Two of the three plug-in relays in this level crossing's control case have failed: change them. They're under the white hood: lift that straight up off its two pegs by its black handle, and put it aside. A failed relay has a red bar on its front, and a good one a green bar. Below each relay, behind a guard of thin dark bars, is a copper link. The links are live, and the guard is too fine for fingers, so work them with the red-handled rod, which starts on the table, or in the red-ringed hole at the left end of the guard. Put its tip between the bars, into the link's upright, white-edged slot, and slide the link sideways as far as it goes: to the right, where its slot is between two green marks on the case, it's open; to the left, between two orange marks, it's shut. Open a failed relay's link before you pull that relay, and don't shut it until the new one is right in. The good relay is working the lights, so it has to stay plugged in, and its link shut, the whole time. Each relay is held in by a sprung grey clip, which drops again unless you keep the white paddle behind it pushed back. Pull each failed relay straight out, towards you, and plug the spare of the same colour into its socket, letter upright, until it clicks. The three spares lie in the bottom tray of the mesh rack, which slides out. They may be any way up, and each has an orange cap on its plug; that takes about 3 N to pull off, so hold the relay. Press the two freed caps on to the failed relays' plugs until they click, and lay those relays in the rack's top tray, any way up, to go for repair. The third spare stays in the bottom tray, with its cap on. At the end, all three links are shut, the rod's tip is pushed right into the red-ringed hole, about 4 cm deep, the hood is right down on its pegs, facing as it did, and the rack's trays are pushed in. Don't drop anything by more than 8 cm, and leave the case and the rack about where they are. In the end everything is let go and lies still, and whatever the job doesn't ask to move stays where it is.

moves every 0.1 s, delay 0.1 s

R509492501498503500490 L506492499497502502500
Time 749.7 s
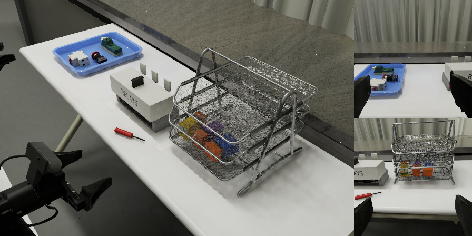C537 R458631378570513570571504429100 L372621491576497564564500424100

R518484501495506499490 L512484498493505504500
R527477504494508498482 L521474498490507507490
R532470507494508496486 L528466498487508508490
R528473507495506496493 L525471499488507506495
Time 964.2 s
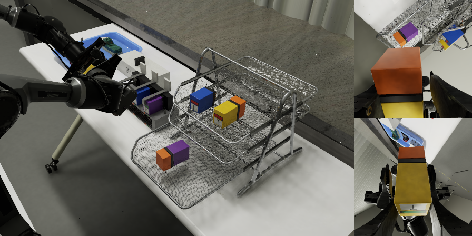C537 R445617448465532588434559453036 L452624450572541444567439541051

R502499501 L503510507501497502500
R502499501 L503511509502497502500
R501499501 L502511509502496503500
R501499501 L502512509501496503469
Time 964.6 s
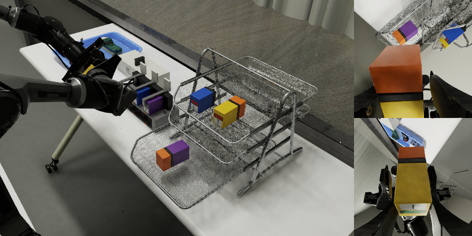C537 R445617448465532588434559453036 L452623450572541444567438541051

R501499501 L503512509501496503469
L504510511502496502482
L504509511502496502484
L504509511502496502484
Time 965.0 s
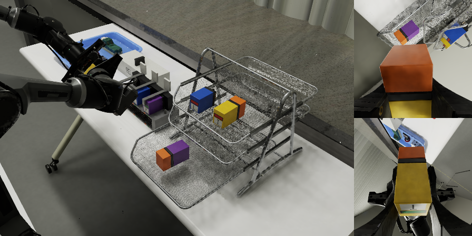C537 R446616448466531589434559454036 L451624449571541443568439541036

L504509511502496502484
L504509511501496502490
L504509511502496502490
L503509511502496502490
L504509510501496502490
L504509511501496502490
L503509510502496502490
L503509510502496502490
L504509510501496502490
L504509511501496502490
L503509511502496502490
L503509510502496502490
L504509510501496502490
L504509511501496502490
L503509511502496502490
L503509510502496502490
L504509510501496502490
L504509511501496502490
L503509510502496502490
L503509510502496502490
L504509510501496502490
L504509510501496502490
L503509510502496502490
L503509510502496502490
L504509511501496502490
L504509511501496502490
L503509510502496502514
L503509510502496502514
L503509510501496502510
R505499500 L503509509501497502500
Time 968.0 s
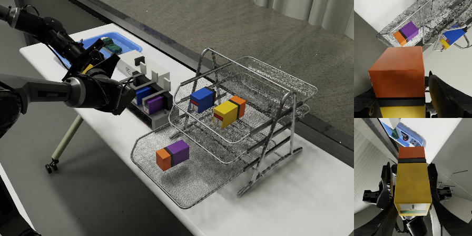C537 R444617448465532588435560453036 L452624450572542444567439541049

R505498500 L503508509501497502500
R505498500 L503508509501497502500
R505499500 L503509509501497502500
R505499500 L502509509501497502500
R505498500 L502509509501497502500
R505498500 L503509509501497502500
R505498500 L503509509501497502500
R505498500 L503509509501497502500
R505498500 L502509509501497502500
R504499500 L502509509501497502500
R504499500 L502509508501498502500
R503499500 L502508507501498502500
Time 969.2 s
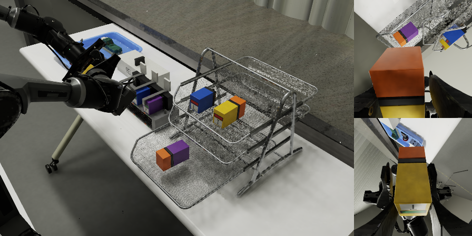C537 R444617448465532588435559453036 L452624450572542444567439541049

R502499500 L502508507501498502500
R502498500 L502508507501498502500
R502498500 L502508506501498502500
R502498500 L502509506501498502500
R502498500 L502508506
R501498500 L502508506
R501498501 L502508506
L502508505
L502508506
L501507505
L501507505
L501507505
L501507505
L501507505
L501507504
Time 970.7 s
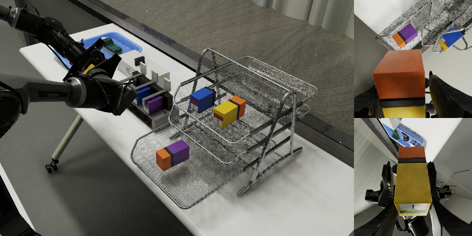C537 R445617448466532588434559453036 L452624451573542446567439542049

L500505502
L500503500
L500502500
L500502500
